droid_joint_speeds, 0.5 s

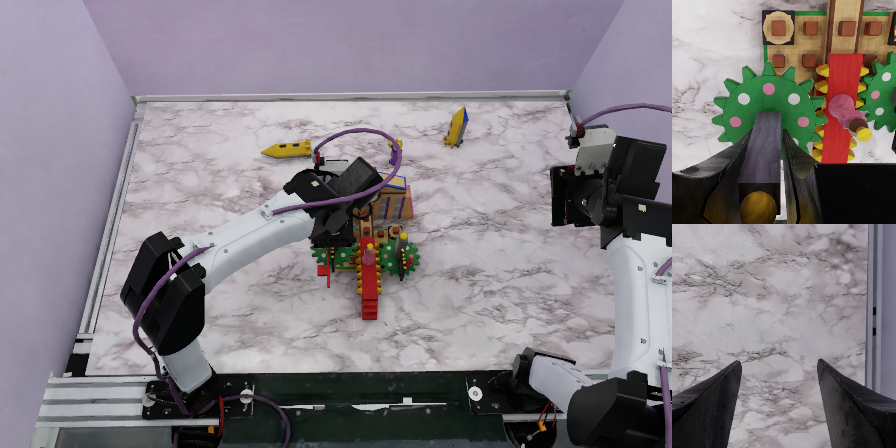R joints -14 62 65 -48 -4 -17, 280 -375 224, 70 -12 -70, 1 -99 17, 56. L joints -50 98 82 -54 -20 -45, 270 49 125, 47 -2 -88, -1 -100 2, 18. Camera -166 52 944, 50 -1 -87, -1 -100 0

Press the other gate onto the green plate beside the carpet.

[0.00, 0.00, 0.00, 0.00, 0.00, 0.00, 0.35, 0.00, 0.01, 0.01, -0.02, 0.00, 0.00, 1.00]
